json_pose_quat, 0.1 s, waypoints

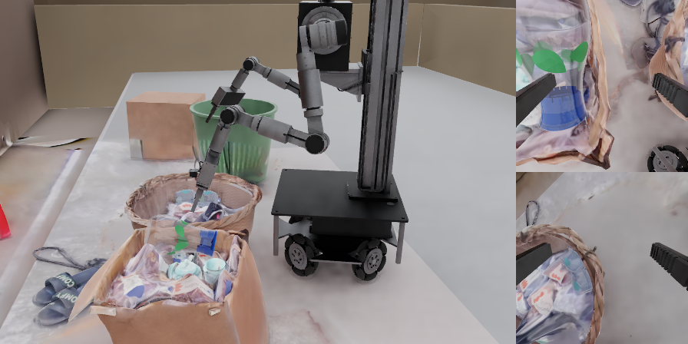R 572 -281 533, 54 -6 -84, -41 -89 -20, 92. L 473 479 452, 37 4 -93, 13 -99 1, 92. Base. Camera 76 1938 1103, 12 -93 -34, -99 -13 0
{"right": {"position": [0.572, -0.281, 0.533], "rotation": [0.035, -0.931, 0.230, -0.281], "gripper": 0.092}, "left": {"position": [0.473, 0.479, 0.452], "rotation": [0.008, -0.980, -0.063, -0.187], "gripper": 0.092}, "base": [0.000, 0.000, 0.000]}

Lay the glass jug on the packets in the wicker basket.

{"right": {"position": [0.558, -0.253, 0.543], "rotation": [0.048, -0.923, 0.285, -0.253]}, "left": {"position": [0.459, 0.507, 0.442], "rotation": [0.006, -0.987, -0.074, -0.143]}, "base": [0.000, 0.000, 0.001]}
